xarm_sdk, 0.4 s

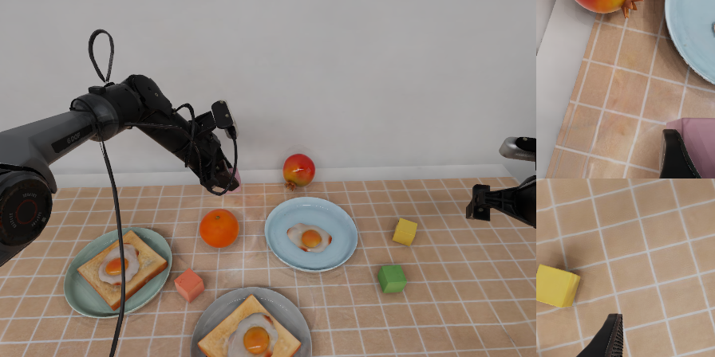R 369 -369 136, 49 -10 -86, -19 -98 0, 96. L 480 88 121, 15 -55 -82, -96 -26 0, 33. Camera 18 22 544, 73 -1 -68, -1 -100 1
right.set_servo_cartesian([369.3, -369.2, 135.9, 180.0, -30.1, -11.2])
right.set_gripper_position(840)
left.set_servo_cartesian([479.7, 88.1, 120.6, -179.8, -34.6, -74.9])
left.set_gripper_position(293)

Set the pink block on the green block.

right.set_servo_cartesian([369.2, -369.1, 135.7, 180.0, -30.1, -11.2])
right.set_gripper_position(850)
left.set_servo_cartesian([419.7, -12.1, 114.8, -181.0, -32.8, -78.5])
left.set_gripper_position(245)
